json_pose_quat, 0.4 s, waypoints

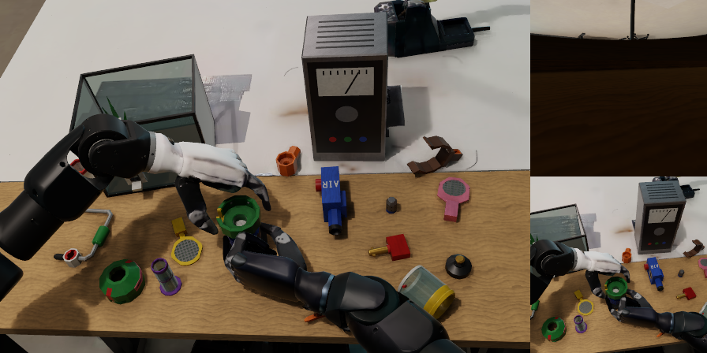R 440 28 31, 82 54 -22, -55 84 0, 47, tips -18 69 182, -20 138 190, -26 87 129, -44 91 126, -64 96 121. L 442 34 67, -42 -27 -87, 55 -83 -1, 73, tips 9 81 159, 8 176 161, 19 114 109, 37 109 105, 54 114 103. Camera 12 -189 710, 60 23 -76, 19 -97 -14
{"right": {"position": [0.440, 0.028, 0.031], "rotation": [0.600, -0.224, 0.747, 0.179], "gripper": 0.047, "thumb": [-0.018, 0.069, 0.182], "index": [-0.020, 0.138, 0.190], "middle": [-0.026, 0.087, 0.129], "ring": [-0.044, 0.091, 0.126], "little": [-0.064, 0.096, 0.121]}, "left": {"position": [0.442, 0.034, 0.067], "rotation": [0.071, 0.925, 0.280, -0.247], "gripper": 0.073, "thumb": [0.009, 0.081, 0.159], "index": [0.008, 0.176, 0.161], "middle": [0.019, 0.114, 0.109], "ring": [0.037, 0.109, 0.105], "little": [0.054, 0.114, 0.103]}}

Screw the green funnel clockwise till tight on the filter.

{"right": {"position": [0.433, 0.028, 0.018], "rotation": [0.588, -0.231, 0.755, 0.177], "gripper": 0.000, "thumb": [-0.018, 0.068, 0.182]}, "left": {"position": [0.443, 0.036, 0.068], "rotation": [0.077, 0.920, 0.296, -0.244], "gripper": 0.079, "ring": [0.036, 0.109, 0.105]}}
